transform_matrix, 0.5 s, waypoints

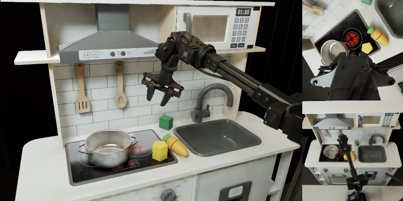R 318 77 238, 37 8 -93, -57 -77 -30, 25. Camera -192 341 462, 83 -40 -37, -43 -90 2
matrix: 0.734 -0.570 0.370 0.318 -0.638 -0.766 0.085 0.077 0.235 -0.298 -0.925 0.238; gripper: 0.025

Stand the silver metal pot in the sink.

matrix: 0.437 -0.900 0.004 0.314 -0.900 -0.437 0.009 0.166 -0.007 -0.008 -1.000 0.142; gripper: 0.026
